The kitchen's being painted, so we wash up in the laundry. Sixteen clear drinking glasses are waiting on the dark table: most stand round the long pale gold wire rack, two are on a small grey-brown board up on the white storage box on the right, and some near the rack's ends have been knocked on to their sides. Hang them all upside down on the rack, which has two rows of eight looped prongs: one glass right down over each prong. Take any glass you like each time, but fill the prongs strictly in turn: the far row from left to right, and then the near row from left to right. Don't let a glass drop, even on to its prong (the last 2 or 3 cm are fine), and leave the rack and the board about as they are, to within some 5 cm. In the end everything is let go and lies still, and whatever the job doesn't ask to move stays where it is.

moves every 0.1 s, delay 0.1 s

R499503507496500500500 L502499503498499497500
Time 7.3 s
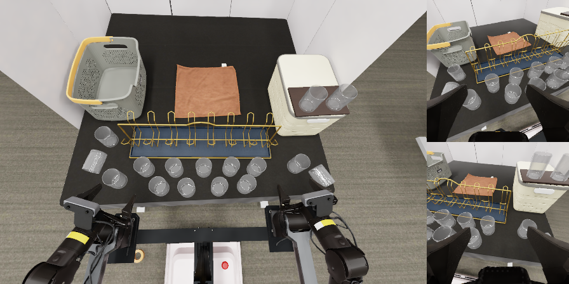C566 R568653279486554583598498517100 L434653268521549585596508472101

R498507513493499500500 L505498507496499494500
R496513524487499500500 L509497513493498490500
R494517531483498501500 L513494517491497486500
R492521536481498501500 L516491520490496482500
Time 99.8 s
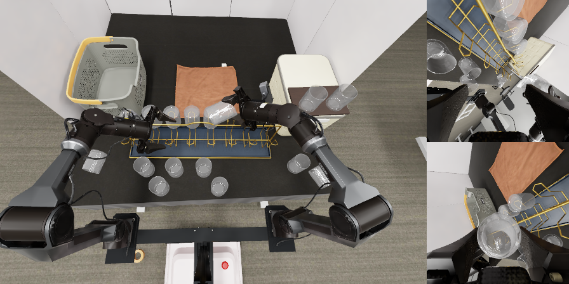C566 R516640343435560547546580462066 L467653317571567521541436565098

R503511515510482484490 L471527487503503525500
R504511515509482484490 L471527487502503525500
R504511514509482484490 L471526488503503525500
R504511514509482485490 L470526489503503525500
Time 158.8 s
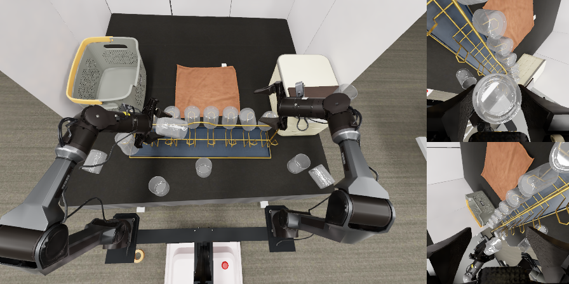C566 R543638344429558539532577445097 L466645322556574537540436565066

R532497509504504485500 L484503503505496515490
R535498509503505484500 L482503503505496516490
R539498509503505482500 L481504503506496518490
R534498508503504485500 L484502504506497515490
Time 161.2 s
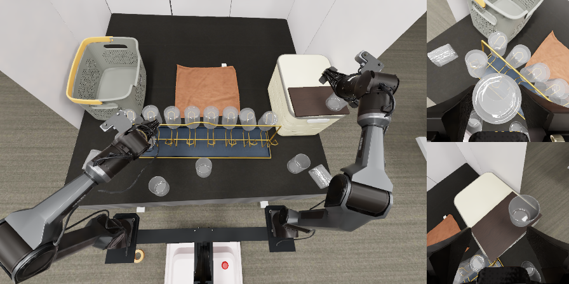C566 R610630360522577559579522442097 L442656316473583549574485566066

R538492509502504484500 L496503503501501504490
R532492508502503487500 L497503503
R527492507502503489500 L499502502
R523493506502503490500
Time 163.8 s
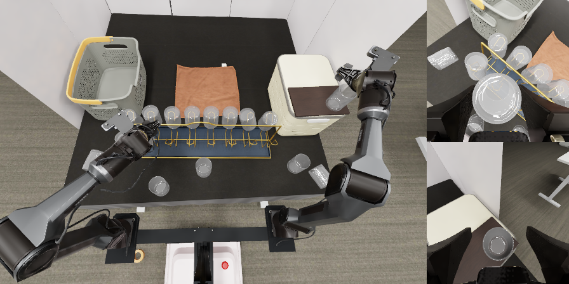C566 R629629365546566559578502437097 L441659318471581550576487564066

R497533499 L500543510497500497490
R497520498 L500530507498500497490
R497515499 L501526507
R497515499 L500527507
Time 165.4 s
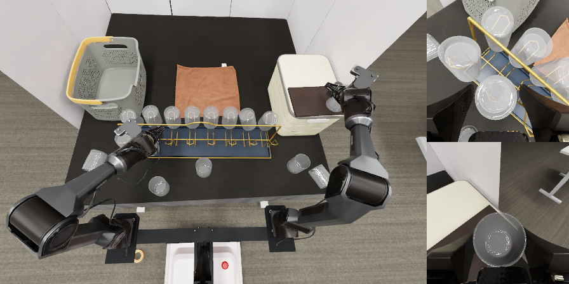C566 R629644364546568557577501436067 L441676322473584548575486565077

R472462496503500510490 L503469492499501495500
R462469493503500513490 L507470493498502492500
R460477493503499514490 L508474494498502490500
R458485492502500515490 L508478495498502488522
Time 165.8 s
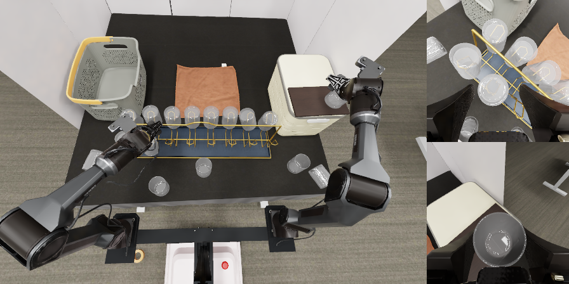C566 R621636361539573556576509435067 L443667321479585548574482564077

R457489492502501516490 L509481496498502486522
R458491492503501516490 L510483497498503486510
R456492493503501517490 L512484498498503485500
R455494492503501518490 L513484500499503484500
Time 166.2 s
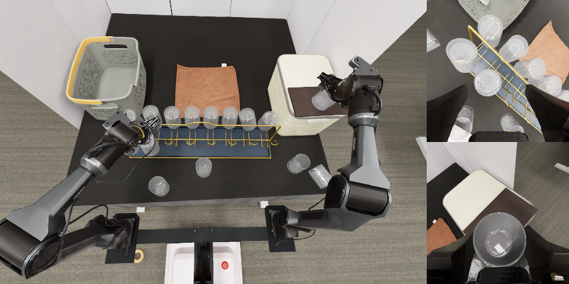C566 R609635358529579554573518434067 L445661320490588547572474564098

R456497492502501517490 L514485500499503484500
R455499491501502518490 L515485501500503483500
R454499491501502518490 L516484502500503483500
R456499492501502518490 L516484503501503483500
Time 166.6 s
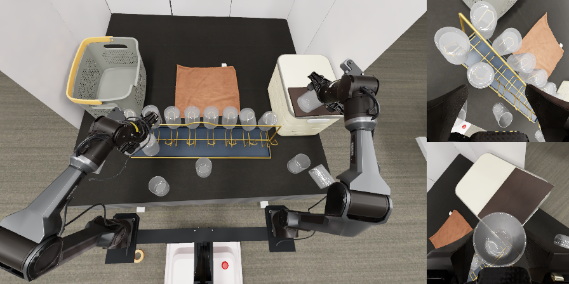C566 R594635354513583554567533433067 L448657320507590544567463564098

R455499491501501518490 L516484503502503483500
R454499491501501518490 L516484503502503482500
R455499491500501518490 L515484504502503483500
R454498491500501518490 L515484504502503483500
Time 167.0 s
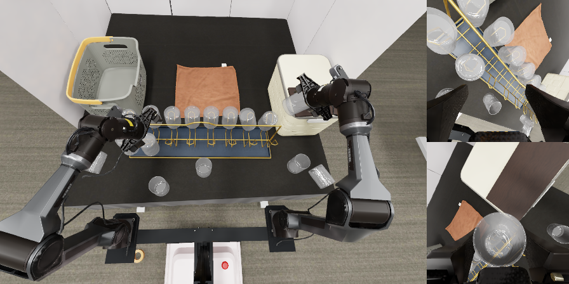C566 R582637351501585552560542431067 L452655321522588543561453564098

R453498491500502519490 L516483504502503483500
R454498491500502518490 L515484504502503483500
R454498492499502519490 L515485504501503483500
R453496493500501519490 L515486503501503483500
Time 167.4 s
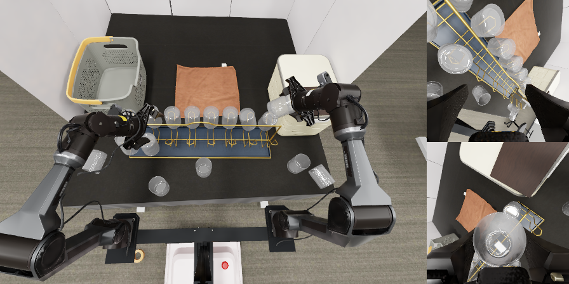C566 R567638347485586549549550428067 L456650323540581544551441562098

R454495494500501519490 L515489502500503484500
R453494494501502519490 L515490502500504483500
R452494493500502519490 L515491501499504483500
R453494493500502519490 L515493500499504484500
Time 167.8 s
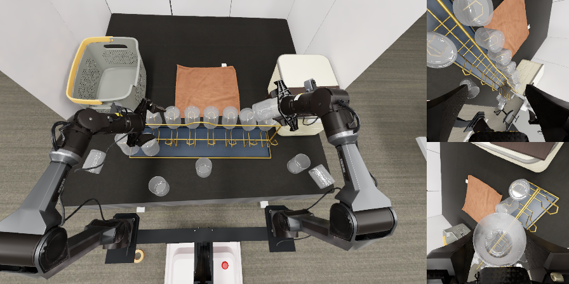C566 R553640343470583547538555426067 L460645324554571544541432560098

R453493493500502519490 L515493500499504484500
R452492493500502520490 L515492500499503483500
R452491494499503520490 L514492500499503483500
R452491494499503520490 L515492500499504483500
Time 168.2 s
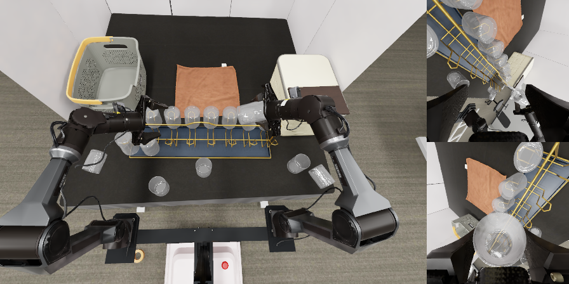C566 R539641339457578545527558424067 L464643326567561543530426560098

R451490494499503519490 L515492499499504483500
R451490494499503519490 L515491499500504483500
R464489496500502514490 L511493499500503487500
R465489497499502514490 L513493500500503487500
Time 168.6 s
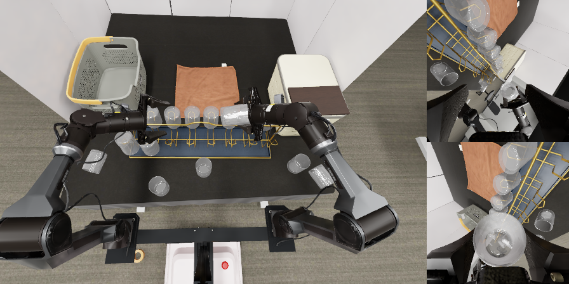C566 R524641336445572543516559421067 L467640326577549541518422560098

R462490497499502513490 L515493500500503487500
R460491498499502513490 L516493500500503486500
R463493498498502512490 L514492499500502488500
R470494500498502510490 L516493499500502490500
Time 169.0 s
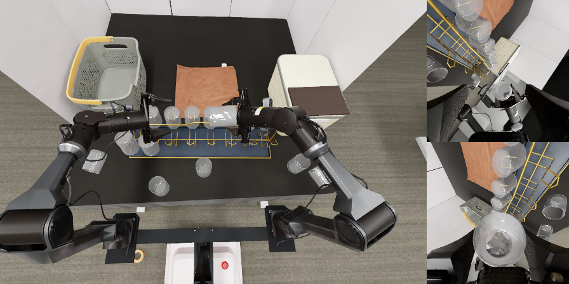C566 R515639334439567543510560420067 L470639327582540540510420559098

R475494501499502508490 L517494498501503491500
R478494502499502507490 L517496497501503492500
R481493503500502506490 L515496498500502494500
R484493504500502505490 L513496498500502495500
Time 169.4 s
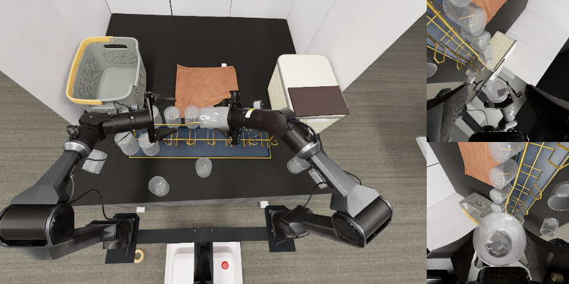C566 R507640332435564541506558419067 L474637328586533540503419559098

R486492504501502505490 L512497499500501495500
R487491504501502504490 L511497500501501495500
R486490505502501504490 L510497500501501496500
R487490505502501504490 L509498499500500496500
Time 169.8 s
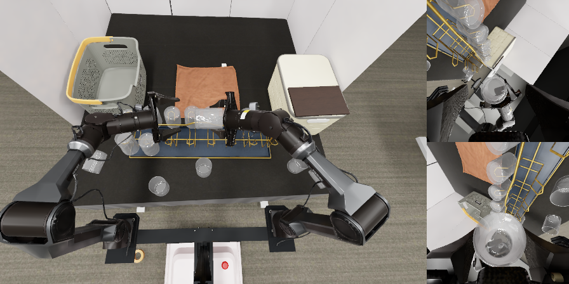C566 R504641331434563541504557418067 L477636328588529538501419559098

R490490505502501504490 L507499499
R493490505502501504490 L505499499
R495490505502501504490 L503499499
R495490505502501504490 L503499499
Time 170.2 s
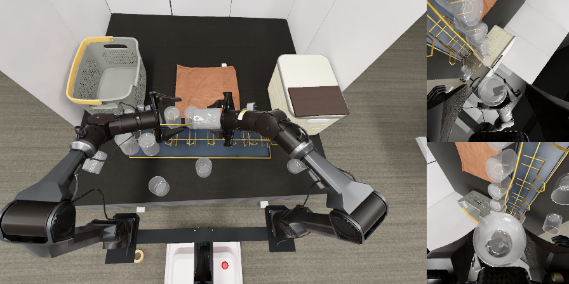C566 R502641331434563541504557418067 L478636328588528539499420559098

R495490505502502504490 L503499499
R495490505501501503490 L503499499
R496491504501501503490 L502500499
R497494502
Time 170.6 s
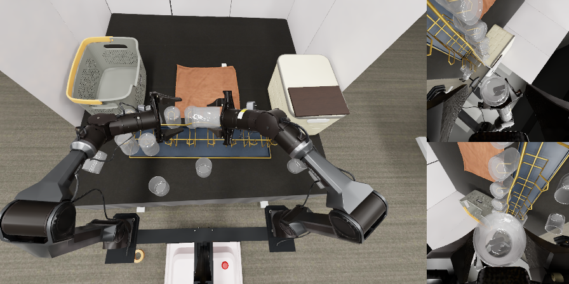C566 R502640332434562542503558418067 L479636328588527539499419559098

R498498501
hold
hold
hold
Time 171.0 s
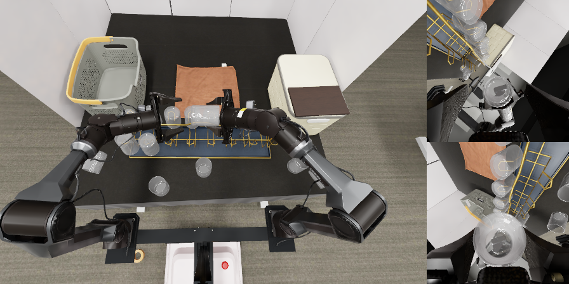C566 R501638333433561542501558419067 L479636328588526539498419559098

hold
L513498499500502499500
L525496497500503498500
L533494497501503497500
L534491499502502497500
L528492501
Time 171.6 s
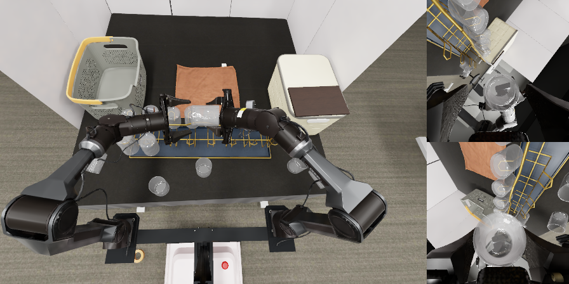C566 R501638333433561542501558419067 L487636326590525535499420560098

L521493502
L511494503501499500460
L505495503501499500460
L501495503501500499473
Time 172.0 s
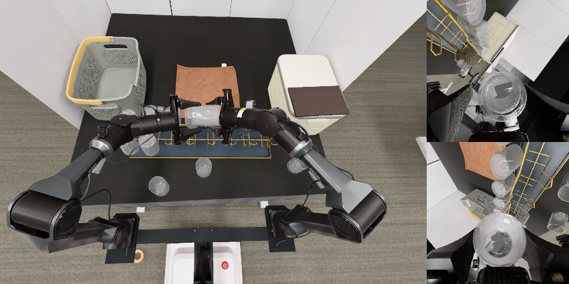C566 R501639333433561542501558418067 L494636327591524535498420559075

R501498501 L501497500500501500491
L501497500500501500491
L501497500500501500491
R500499500500500500526 L501498500
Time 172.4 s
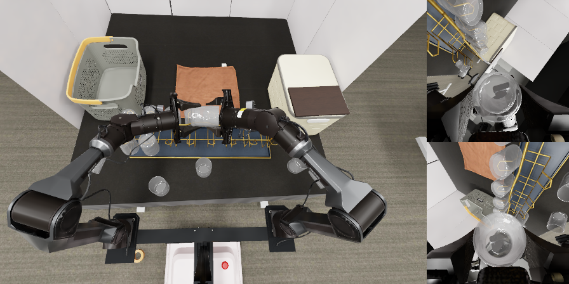C566 R501639333433561542501558418067 L494635327590524536498419559066

R500499499500500500526 L501498499
R501501498500500500516 L500497499
R501507496 L500493499
R501507497 L500493499
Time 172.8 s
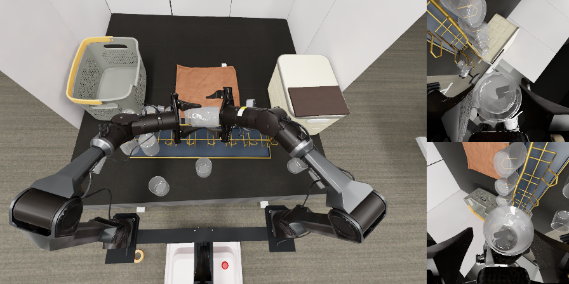C566 R500636334432558544499559419092 L494637327590525535499420560066

R501508497498499498500 L500494499
R501507497 L500494499
R511506497 L491495499
R520505497 L481496500
R530504497499499497500 L472499500503501501490
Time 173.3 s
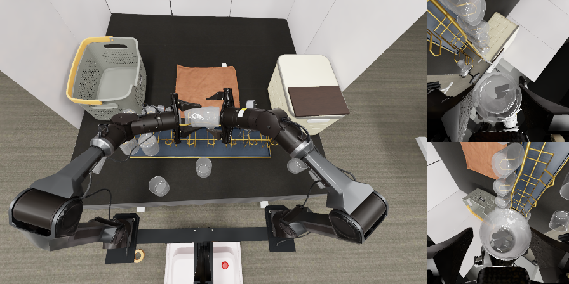C566 R502637333432559543499558419092 L493636327591524534499420560066

R535504497500499497500 L466504500505501504490
R539509495499499494500 L470509498507503507490
R540514494498499492500 L476510496509505509490
R538515493497499491500 L482509495509506509490
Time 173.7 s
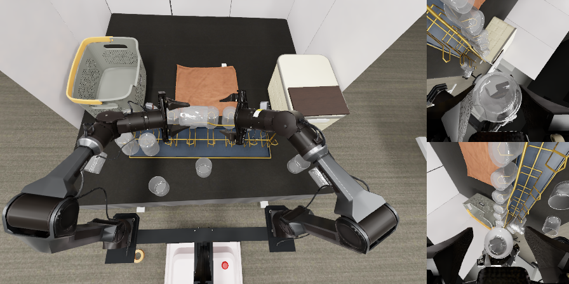C566 R512638332434561543501558419092 L485635327591525534502417556066

R538518492496500489506 L487508496510506509490
R539521491496500488506 L490506497511506509490
R541523491496500486500 L491506498512506510490
R531518494497499489500 L492504499509504507490
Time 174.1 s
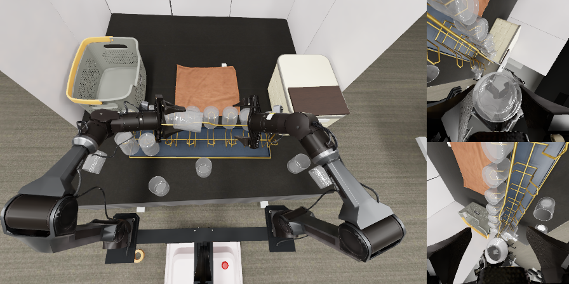C566 R524643331440569541505555417097 L480638325590532529515413548066

R531518493497499488500 L493505500508504507490
R534520492496499486500 L494505500509505508490
R540524491495500484500 L494506499511506509490
R531519493496500488500 L495505500508504507490
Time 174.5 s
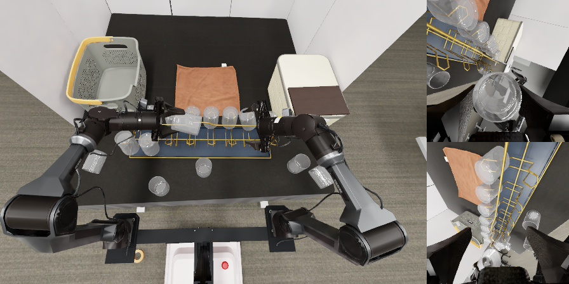C566 R534649329449577539512551415097 L479640324589537527526411538066

R532519492496500488500 L495506500508504507490
R535520491496500486500 L494506501509504508490
R541523490495500484500 L494507500510506509490
R532518492496499487500 L496505501508504507490
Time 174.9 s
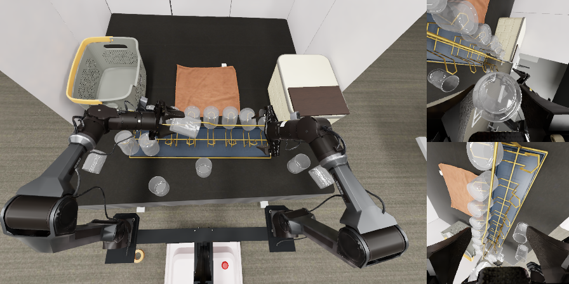C566 R546656326462585536518545413097 L478642323587543524537411527066

R532518492495499487500 L496505500508504507490
R536519491495500486500 L496506500509505507490
R541522489494500484500 L495506501511506509490
R532517491495500488500 L496504501509505507490
